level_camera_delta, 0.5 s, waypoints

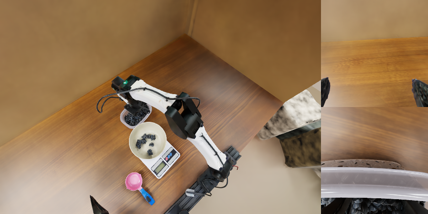R -119 724 324, -1 100 5, 62 -3 78, 45. L -273 600 -95, -58 11 81, 82 5 57, 96. Camera 766, 0 90 43, 100 0 0

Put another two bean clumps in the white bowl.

R499488499499500501494 L500500500500500500501
